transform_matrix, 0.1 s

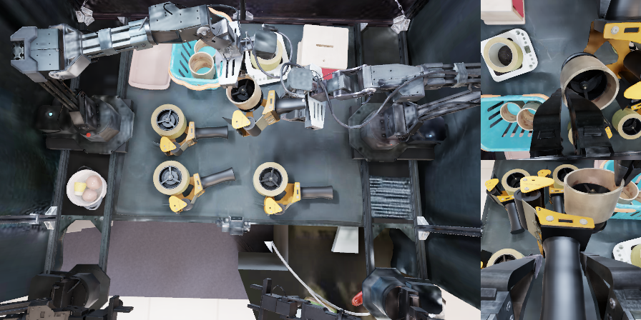R -10 -113 264, 0 67 -75, 100 -1 0, 44. L 76 -1 275, 1 -37 -93, -100 3 -2, 4. Camera -280 -4 959, 18 0 -98, 3 -100 0
right matrix: 0.005 1.000 0.004 -0.010 0.746 -0.007 0.665 -0.113 0.665 0.000 -0.746 0.264; gripper: 0.044
left matrix: -0.030 -1.000 0.006 0.076 -0.929 0.026 -0.369 -0.001 0.369 -0.017 -0.929 0.275; gripper: 0.004

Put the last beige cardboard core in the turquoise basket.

right matrix: 0.006 1.000 0.003 -0.010 0.750 -0.007 0.662 -0.113 0.662 -0.002 -0.750 0.263; gripper: 0.034
left matrix: -0.028 -0.991 -0.134 0.083 -0.925 0.077 -0.371 0.000 0.378 0.113 -0.919 0.280; gripper: 0.000
